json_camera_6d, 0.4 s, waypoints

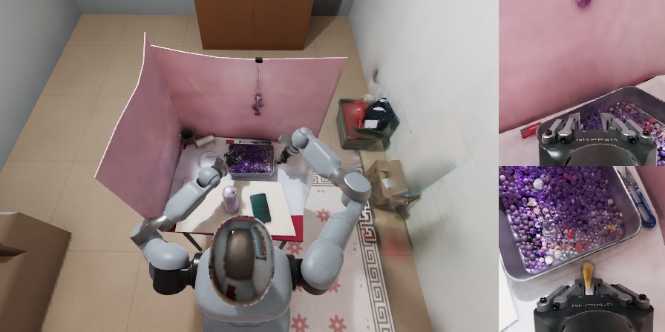R 163 -20 1462, -28 35 89, 37 -82 44, 10. L -40 -82 1404, 49 -48 73, 83 51 -22, 33. Camera 1294, 0 -47 -88
{"right": {"position": [0.163, -0.020, 1.462], "rotation": [-0.886, -0.453, -0.095, 0.372, -0.819, 0.437], "gripper": 0.010}, "left": {"position": [-0.040, -0.082, 1.404], "rotation": [0.265, -0.717, -0.645, 0.832, 0.508, -0.224], "gripper": 0.033}}

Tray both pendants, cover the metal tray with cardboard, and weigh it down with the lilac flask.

{"right": {"position": [0.164, -0.027, 1.451], "rotation": [-0.885, -0.454, -0.099, 0.372, -0.819, 0.437], "gripper": 0.003}, "left": {"position": [-0.040, -0.082, 1.404], "rotation": [0.265, -0.716, -0.646, 0.832, 0.509, -0.223], "gripper": 0.034}}
